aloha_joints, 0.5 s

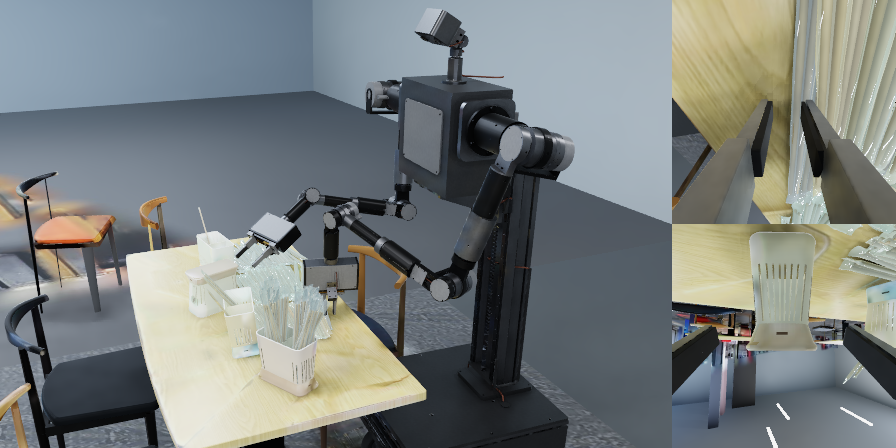R joints 94 -95 -86 -100 23 49 147, 548 -212 120, 81 30 -50, -35 94 -1, 82. L joints -104 -101 150 -92 -12 102 -143, 366 14 22, -3 -13 -99, 98 -21 0, 17. Camera 967 1666 927, -33 -88 -34, -94 35 0
[-1.811, -1.767, 2.626, -1.601, -0.206, 1.781, -2.492, 0.21, 1.634, -1.664, -1.509, -1.738, 0.406, 0.857, 2.559, 1.00]

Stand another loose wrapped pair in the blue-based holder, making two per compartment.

[-1.791, -1.761, 2.635, -1.607, -0.193, 1.771, -2.496, 0.20, 1.634, -1.664, -1.509, -1.738, 0.406, 0.857, 2.559, 1.00]
